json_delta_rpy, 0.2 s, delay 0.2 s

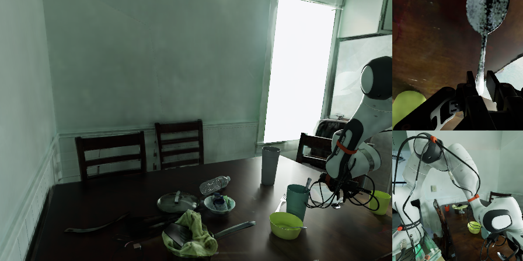R 614 284 59, 34 -3 -94, 13 99 1, 22. Camera -563 163 573, 75 62 -22, 64 -77 2

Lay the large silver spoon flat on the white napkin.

{"arm": {"position": {"x": 26.6, "y": 25.0, "z": -3.3}, "rotation": {"roll": -0.2, "pitch": 0.2, "yaw": 3.9}, "grip": 0.00}}
